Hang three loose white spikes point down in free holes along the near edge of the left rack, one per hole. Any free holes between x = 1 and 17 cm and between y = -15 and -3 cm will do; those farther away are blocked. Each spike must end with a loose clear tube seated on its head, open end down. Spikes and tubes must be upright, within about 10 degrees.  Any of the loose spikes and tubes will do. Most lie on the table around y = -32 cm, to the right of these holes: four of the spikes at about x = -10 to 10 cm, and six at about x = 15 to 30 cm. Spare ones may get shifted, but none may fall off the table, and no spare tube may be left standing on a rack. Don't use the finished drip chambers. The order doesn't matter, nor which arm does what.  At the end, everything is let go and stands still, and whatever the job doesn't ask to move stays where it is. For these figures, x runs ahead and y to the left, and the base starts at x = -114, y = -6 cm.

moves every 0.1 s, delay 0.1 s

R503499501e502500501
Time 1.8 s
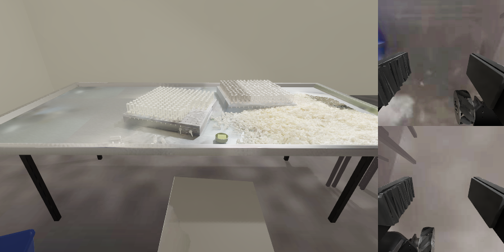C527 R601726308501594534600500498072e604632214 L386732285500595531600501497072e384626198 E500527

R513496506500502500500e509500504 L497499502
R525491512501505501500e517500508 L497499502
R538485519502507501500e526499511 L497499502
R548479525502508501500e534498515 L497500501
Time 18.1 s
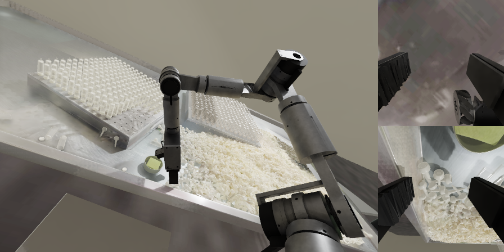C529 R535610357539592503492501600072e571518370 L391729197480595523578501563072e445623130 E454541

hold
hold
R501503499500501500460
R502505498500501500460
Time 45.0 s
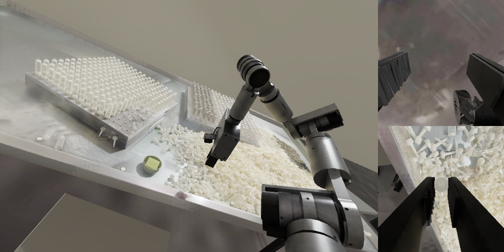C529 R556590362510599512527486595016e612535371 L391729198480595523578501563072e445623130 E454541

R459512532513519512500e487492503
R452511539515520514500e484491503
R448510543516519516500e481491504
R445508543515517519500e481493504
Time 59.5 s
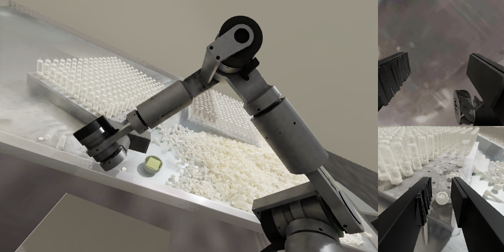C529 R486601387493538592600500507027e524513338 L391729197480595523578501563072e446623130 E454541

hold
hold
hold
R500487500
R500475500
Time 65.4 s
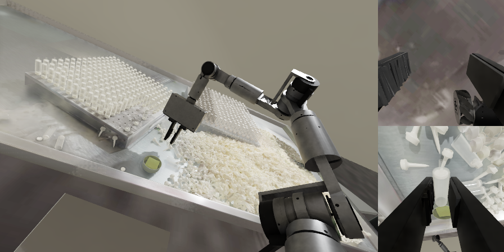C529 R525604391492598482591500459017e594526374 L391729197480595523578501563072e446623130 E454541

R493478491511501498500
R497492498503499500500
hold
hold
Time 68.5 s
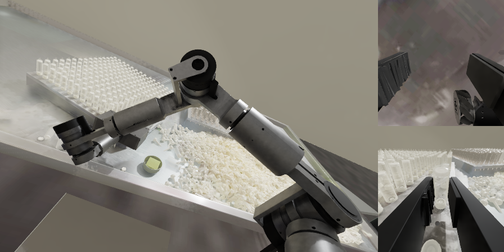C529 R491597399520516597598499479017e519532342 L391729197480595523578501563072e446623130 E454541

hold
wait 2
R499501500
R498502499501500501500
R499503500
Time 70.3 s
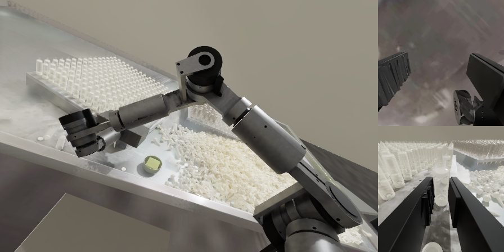C529 R491599400520525595598500479017e522529345 L391729197480595523578501563072e446623130 E454541

R500503501491500502500
R500502501492500502500
R500501501496500501500
hold
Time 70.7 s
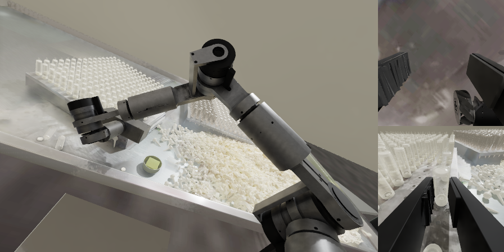C529 R491600401519534592598500480017e525526347 L391729198480595523578501563072e446623130 E454541

hold
hold
R499501500500500500516
R500501500500500500516
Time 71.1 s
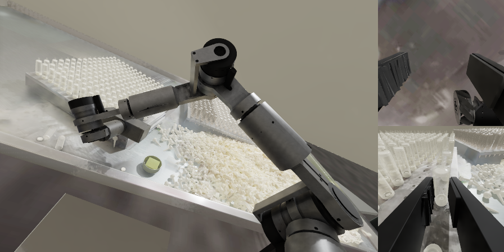C529 R491600401519534592598500480027e525526348 L391729197480595523578501563072e446623130 E454541

R500501500500500500506
hold
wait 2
R498479490
R496457480
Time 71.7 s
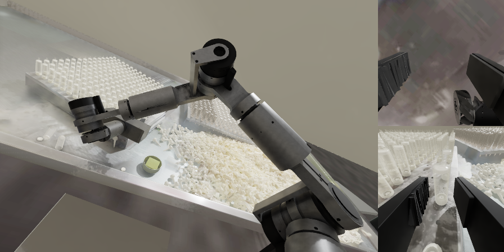C529 R491598399520535592598499479033e526523347 L391729197480595523578501563072e446623130 E454541

R495454487496504507500
R498460496492508513500
R500477501495505508500
R499493501
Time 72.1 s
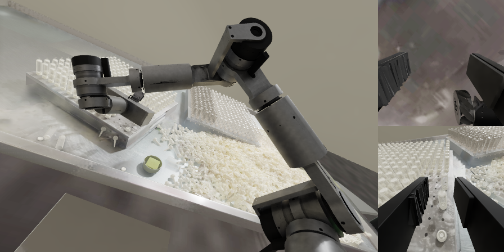C529 R490581396521543588596509473033e531514347 L391729197480595523578501563072e446623130 E454541

hold
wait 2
R502499502500501501500e503497501
R508497509499501504500e511490504
R517494519497502507500e523481507
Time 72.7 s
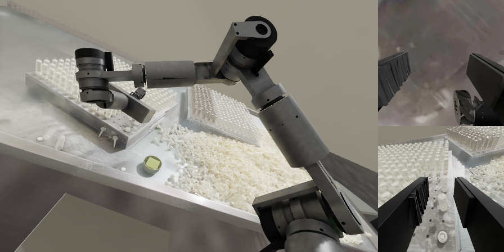C529 R491582397520544587596510472033e535511348 L391729197480595523577501563072e446623130 E454541

R528491526495505510500e535473510
R539493529493508514500e546469510
R550498528490510517500e558468510
R558505523487512521500e568470509
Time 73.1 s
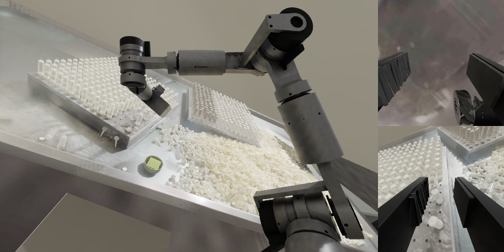C529 R504580407519555581590522463033e549502351 L391729197480595523578501563072e446623130 E454541

R561514514484515526500e576475507
R560523502481519529500e581484505
R553531489479521532500e582494503
R540537476477522535500e582504501
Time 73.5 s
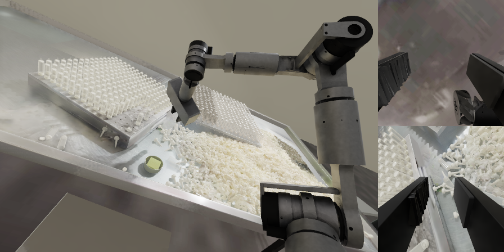C529 R530591409506583556560542432033e584494354 L391729198480595524578501563072e445623130 E454541

R525537466476523536500e578514500
R510533461475523536500e570523500
R498527460476522534500e561528500
R489520463477522531500e551531500
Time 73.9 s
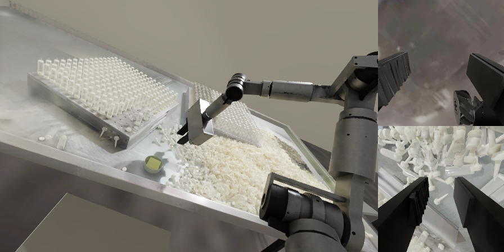C529 R536604395477593529517533407033e611499354 L391729198480595524578501563072e445623130 E454541

R484513467479519527500e540530501
R484508474483515521500e530527501
R487505481487511515500e520521501
R492502489492506509500e511513501
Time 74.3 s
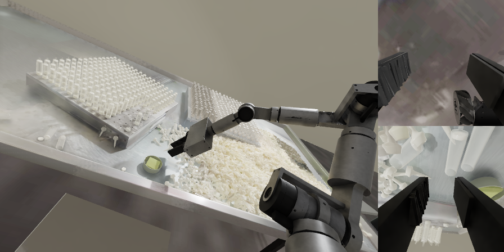C529 R529609382447584512482503402033e627510354 L391729198480595524578501563072e445623130 E454541

R498501496497502503500e504505500
hold
hold
hold
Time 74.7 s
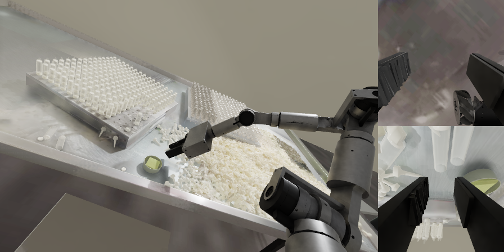C529 R528610381445583511480500402033e629512355 L391729198480595524578501563072e445623130 E454541

hold
R500504501
R500509501500501500500
R498512501e485490504
R497514500e481488506
R499516500
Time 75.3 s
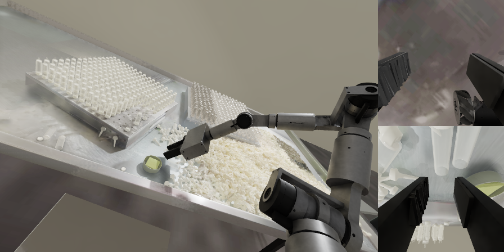C529 R527614381445583512479500402033e626511356 L391729198480595524578501563072e445623130 E454541

R499510500
R499506500
R499506500e487491502
R503504499e490489499
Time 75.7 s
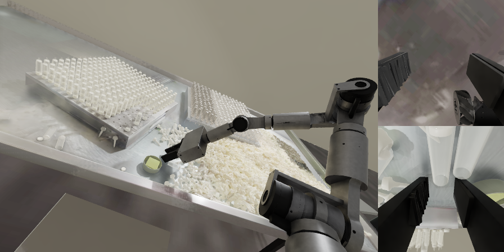C529 R526616381444582512479500402033e622510358 L391729198480595524578501563072e445623130 E454541

R510504498
R510501498
R509500498
R508500498
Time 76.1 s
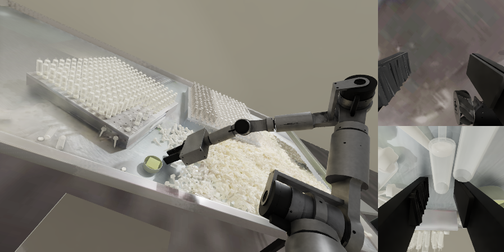C529 R530618381445583512479500402033e623508357 L391729198480595524578501563072e445623130 E454541

R509500498
R509500498
R509500498
R505500499500500500478
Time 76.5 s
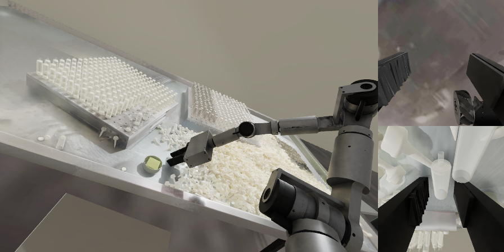C529 R534618380445583511479500402033e626509355 L391729198480595524578501563072e445623130 E454541

R501500500500501500478
R500500500500500500492
R501500500500500500494
R500500500500500500494
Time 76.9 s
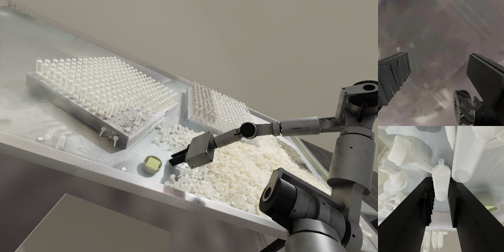C529 R535618379445583511479500402017e627509354 L391729198480595524578501563072e445623130 E454541

R500501500500500500494
R500501500500500500504
hold
R500485500
R500470500
R492471502503498498500
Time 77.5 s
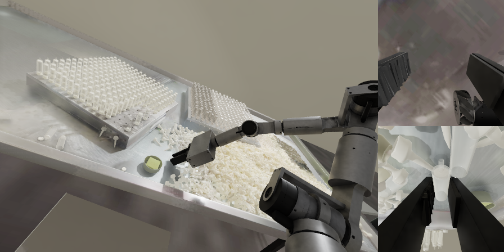C529 R535614379446583511479499402017e627507352 L391729198480595524578501563072e445623130 E454541

R485479502505495495500
R483483501505494494500
R483483501506494494500
R490490501503497496500
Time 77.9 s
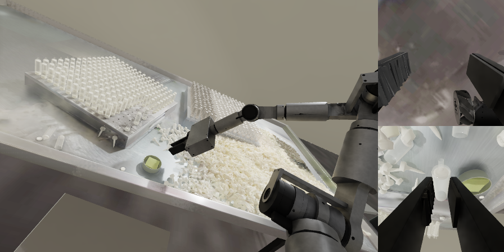C529 R528603380451586513487508401017e621499349 L391729198480595524578501563072e445623130 E454541

R497498500
hold
hold
hold
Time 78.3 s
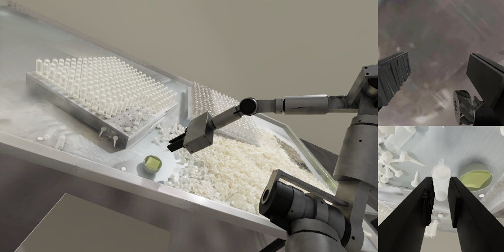C529 R527603380452587514487509401017e617495349 L391729198480595524578501563072e445623130 E454541

R501501500501498499500e499499500
R504503500504494494500e491495499
R509505500508489487500e481489499
R513506502511483480500e470484498
R515506506514479475500e459482498
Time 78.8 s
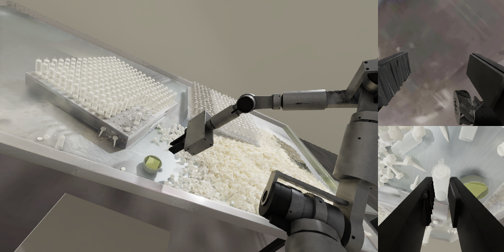C529 R531605380466593516505519402017e609492348 L391729198480595524578501563072e445623130 E454541

R515504512517475471500e450482497
R513499518519473467500e441485497
R506494523521472465500e433490496
R493488526522471465500e428496495
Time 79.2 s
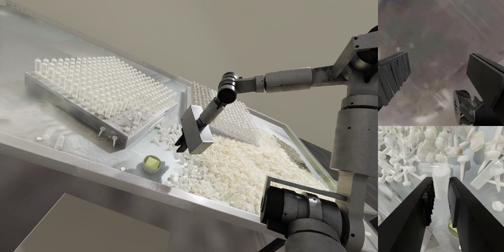C529 R537604388501593537553531421017e586487347 L391729198480595523578501563072e446623130 E454541

R478484525523470466500e424504494
R462483520524471469500e424512492
R447485511524472472500e426520491
R437489499522473477500e431526489
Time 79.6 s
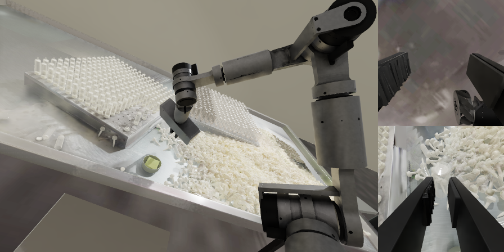C529 R526597397517572568588521456017e560489344 L391729197480595523578501563072e446623130 E454541

R432494487519474482500e439530487
R434499479516477486500e447531487
R442504474513481490500e456531487
R453506473510485494500e465528488
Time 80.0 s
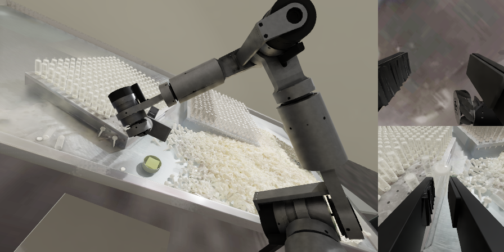C529 R499593392503546589600505494017e536500339 L391729197480595523578501563072e446623130 E454541

R465506477507489496500e475522491
R480504485504494497500e486513495
R493503493e494505498
R499501499
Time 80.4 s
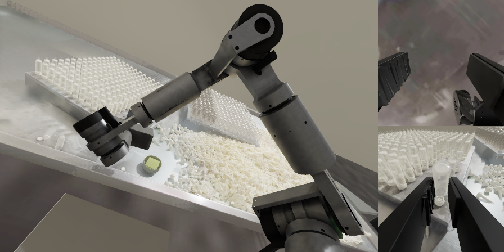C529 R486595384493538592600500507017e526508336 L391729197480595523578501563072e446623130 E454541

hold
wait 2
R499504499e498503500
R498510498e494508500
R499512497e493508499
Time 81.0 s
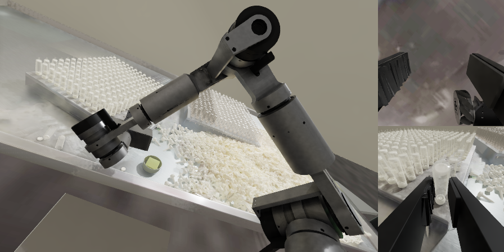C529 R486596384493538592600500507017e526509336 L391729197480595523578501563072e446623130 E454541

R500507498e497504499
R500502500
hold
hold
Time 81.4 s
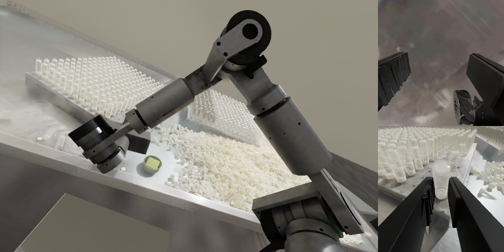C529 R486598383493538592600500507017e524511335 L391729197480595523578501563072e446623130 E454541

hold
R499501500499500500500
R499502500497500501500
R500502500
R500502500
R500503500
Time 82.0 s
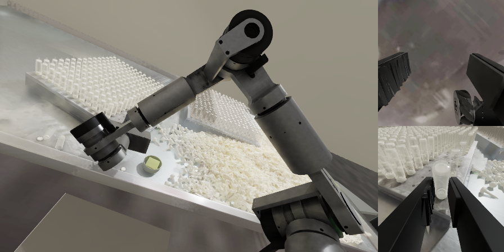C529 R486599384493540592600501507017e525511336 L391729197480595523578501563072e446623130 E454541

R500502500
R500502501
R500502502
R500501502
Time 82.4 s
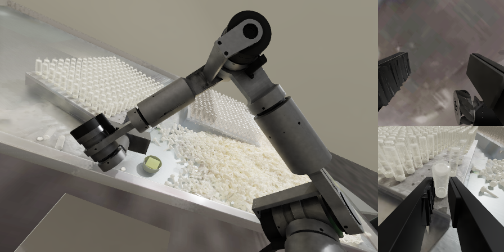C529 R486599384493540591600501508017e525511336 L391729197480595523578501563072e446623130 E454541

R499501502
hold
R500501501497500499500
R500501502494500499500
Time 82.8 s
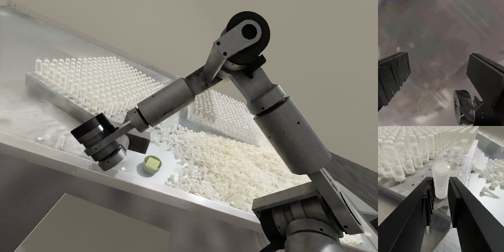C529 R486600384493541591600500508017e525511337 L391729197480595523578501563072e446623130 E454541

R500500503493501500500
R500501502493500500500
R500502502491500500500
R500502502488500500500
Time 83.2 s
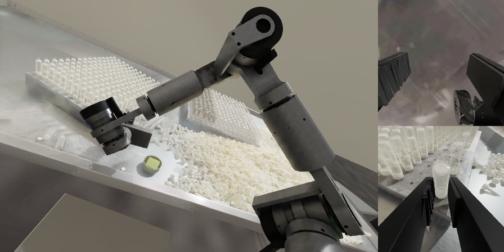C529 R486600385493550586600500508017e530508341 L391729197480595523578501563072e446623130 E454541

R500501502491501500500
R500500501497501500500
hold
hold
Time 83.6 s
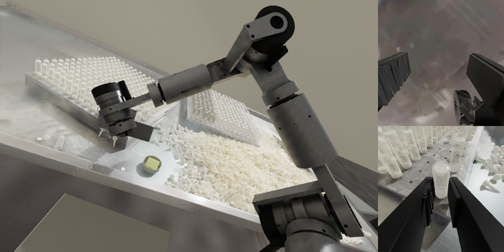C529 R485600385494558581600500507017e535506344 L391729198480595523578501563072e446623130 E454541

hold
R500501500500500500516
R500501500500500500516
R500501500500500500506
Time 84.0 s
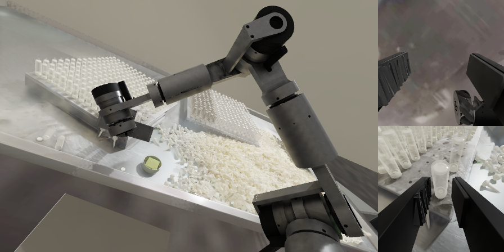C529 R485601386494558582600500507030e535506344 L391729198480595523578501563072e446623130 E454541

hold
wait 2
R500479490
R501458480
R500461476
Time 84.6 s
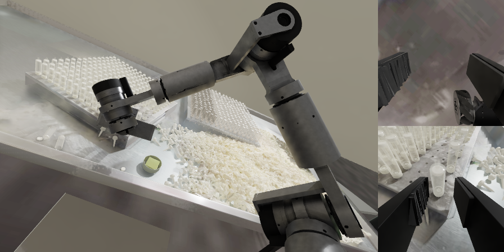C529 R486596383495558581600499507033e536504343 L391729197480595523578501563072e446623130 E454541

R500474477
R500479477
R500478476
R500487486
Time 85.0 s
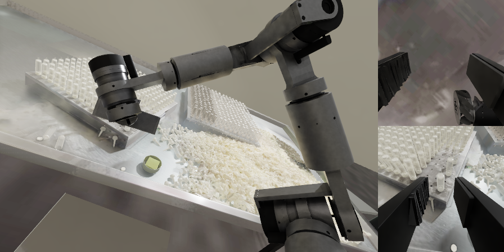C529 R487584373495558581600500507033e539497338 L391729197480595523578501563072e446623130 E454541

R500496497
hold
hold
hold
